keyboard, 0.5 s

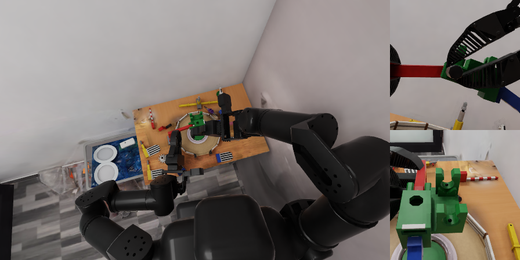R -13 751 236, -71 70 10, 70 70 13, 12. L -93 781 242, 2 -7 100, 30 95 6, 14. Camera 908, -1 95 31, 100 1 0

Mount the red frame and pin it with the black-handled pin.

R> s1 z19 L> z19
